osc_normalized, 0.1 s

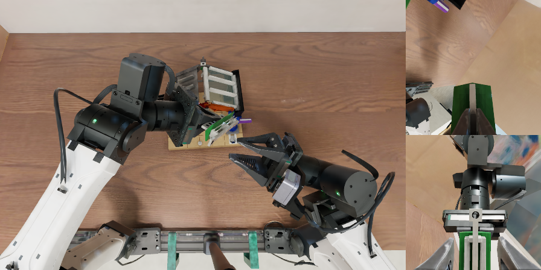R 180 -36 363, 23 94 24, 61 -33 72, 34. L 265 5 313, 19 -82 -53, 60 -33 73, 5. Camera 62 32 784, 33 -1 -94, 0 -100 0

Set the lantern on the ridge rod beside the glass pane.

[0.000, 0.000, 0.000, 0.000, 0.000, 0.000, 0.27, 0.020, 0.004, 0.036, 0.028, -0.030, 0.001, 1.00]
